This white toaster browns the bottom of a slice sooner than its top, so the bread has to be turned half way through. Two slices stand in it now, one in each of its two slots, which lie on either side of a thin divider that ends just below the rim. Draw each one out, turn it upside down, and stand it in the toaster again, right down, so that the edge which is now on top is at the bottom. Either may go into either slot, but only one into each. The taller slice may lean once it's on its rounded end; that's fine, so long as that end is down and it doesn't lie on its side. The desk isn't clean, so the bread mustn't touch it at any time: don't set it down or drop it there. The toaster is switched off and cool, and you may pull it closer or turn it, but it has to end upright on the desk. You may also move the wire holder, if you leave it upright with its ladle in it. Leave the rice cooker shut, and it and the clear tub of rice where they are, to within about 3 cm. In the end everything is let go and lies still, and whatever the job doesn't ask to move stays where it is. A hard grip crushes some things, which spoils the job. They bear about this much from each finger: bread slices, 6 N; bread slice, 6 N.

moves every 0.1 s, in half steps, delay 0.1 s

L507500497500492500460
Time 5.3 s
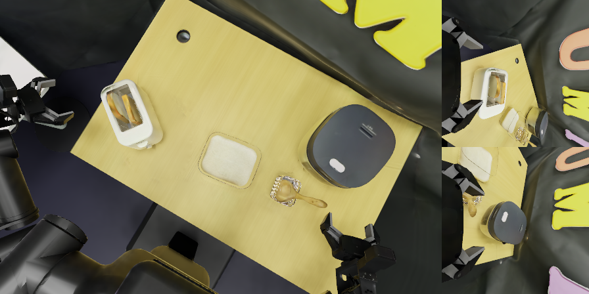C585 R589685221522557579597499474107e524681127 L387691306569560541552499414107e376672202

L516500493502486499460
L537500480504470498460
L552500473505454498460
L575500461507442497460e603524396
L587498455509432496472e550472365
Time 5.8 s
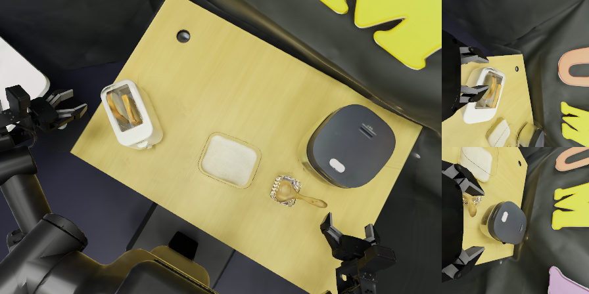C585 R589685221522557579597499474107e524681127 L394691303553558561575502434047e386675191

L596504445509432496488
L594514435504422498500e458394368
L605534421503408497500e475406387
L619548409504394494500e494432415
L625560397501386488500e514468448
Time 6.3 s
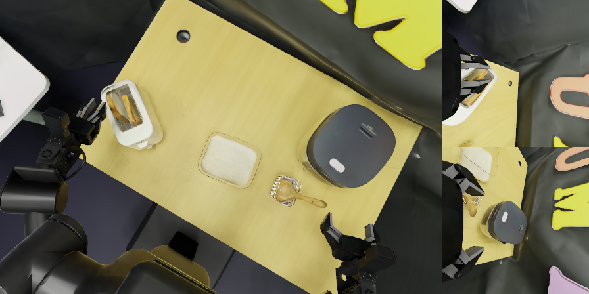C585 R589685221522557579597499474107e524681127 L410691300522549584596507472028e389668171

L629572385502380484500e538506481
L615578384497392484500e546524502
L605584386495408485500e551536517
L586570408493438488500e530532524
L567552438493470490500e506522528
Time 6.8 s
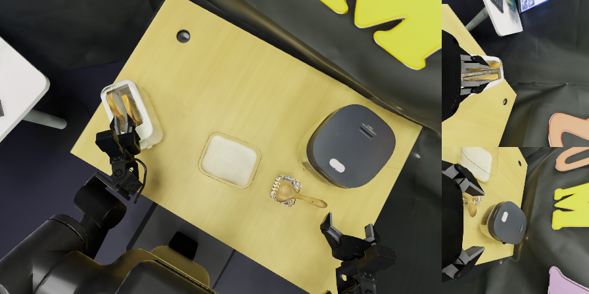C585 R589685221522557579597499474107e524681127 L424701288471544585595503531028e393668169

L538520483
L504502500
hold
hold
hold
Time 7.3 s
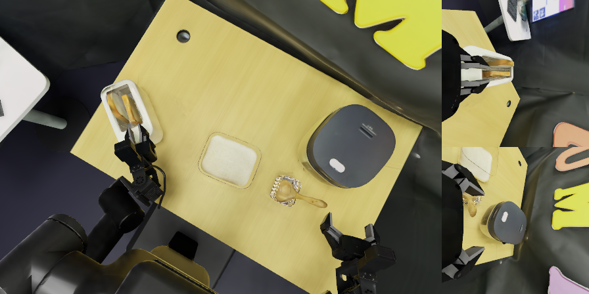C585 R589685221522557579597499474107e524681127 L430706283467547582593500538028e394671172

L497504508
L494508516
L487516534e474514546
L481522546e465518561
L480516550
L484514544
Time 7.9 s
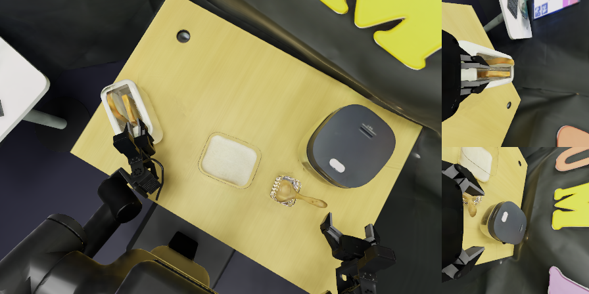C585 R589685221522557579597499474107e524681127 L428710289467548582593500537028e390673179

L488512532500498500492e475508548
L491508524501498502492e465502550
L498500516503502503488
L501500506500502500491
L501500502500502500495
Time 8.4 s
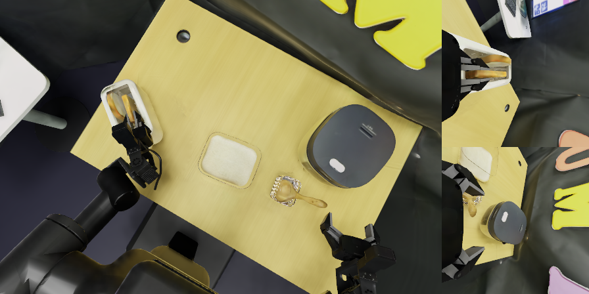C585 R589685221522557579597499474107e524681127 L425712296466547582592500538017e385674188

Le490498511
Le490498511
hold
hold
hold
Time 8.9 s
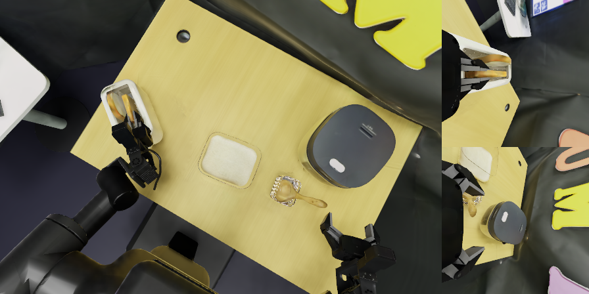C585 R589685221522557579597499474107e524681127 L425712296467547582593501537015e384674189

L500488500
L500476500
R492498506502496499460 L501446502
R482498514505492496460 L498424501
R461498530512482493460 L499398503
R441498541516476491460e481484460 L499384503
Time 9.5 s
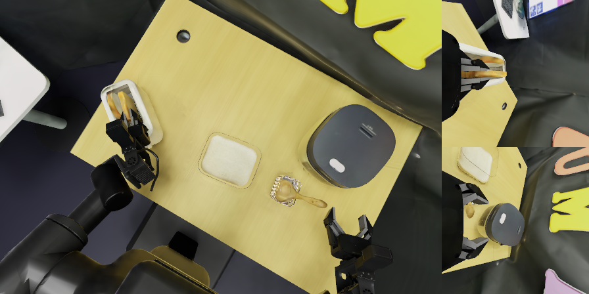C585 R587684223520554582598496479072e523681125 L425701295466548581593501538015e382673191

R421498554519468488466e492476447 L507376506507508501500e506508513
R409496562521458482478 L512376508511516504500e508510514
R401500567523456483492 L521396504515530509500
R397498569526456484500 L529408507522542515500
R396498572526454484500e560492491 L541444499525558522500
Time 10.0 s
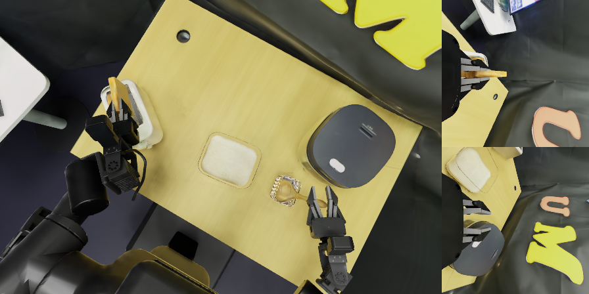C585 R566680240496533594598482510033e522678119 L430673296479540589598503521015e377670195

R399496573525454482500e578498509 L551464497529570527500e385384498
R400494572523454479500 L557496490527578532500e389362505
R400490576526454480500 L557508490528580534500
R400486576529454481500 L554520489527580536500
R401486578529456481500 L556518493530582535500
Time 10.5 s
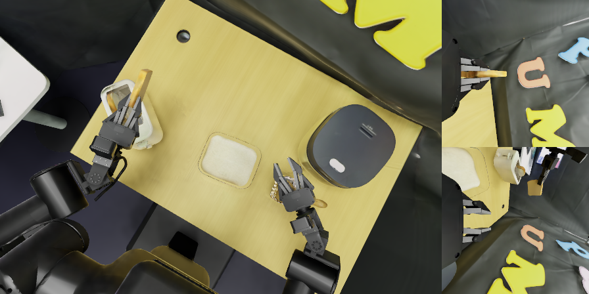C585 R539677258461513591582460541033e535679127 L446664297538513591587528459015e354644200

R401486578528456479500 L557514495532582534500
R401484578528454479500 L556510499532582534500
R405482577527456482500 L557504501533582531500e500480609
R407482578527458482500 L558500503537582530500e515482633
R417484569525462482500e531474635 L556494508535574524500
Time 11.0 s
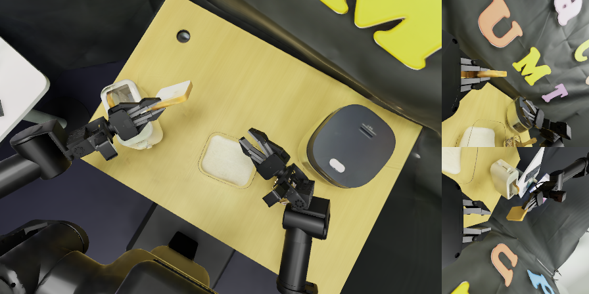C585 R514675276429502570553435555033e544682155 L461667294590513541525564427015e350630222

R427484562522466486500e529462627 L553494507530570524500
R445488548516474486500 L545498504525558522500
R454488540513480490500 L537500506521546517500
R470492526508486494500 L524502500514532511500
R481496517505492496500e519472540 L515504500508520509500
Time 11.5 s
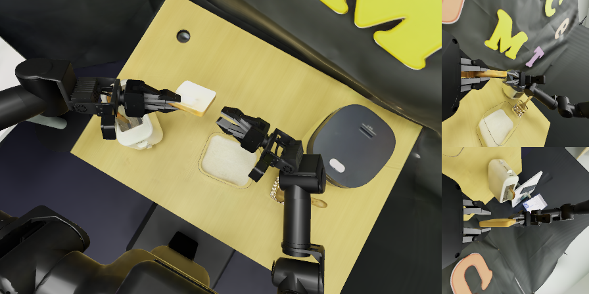C585 R498672288414501551531422554033e548675182 L472666294597525495477579443014e360617255

R491498508e521480519 L505504498504508505500
R498504501 L503502497
hold
hold
hold
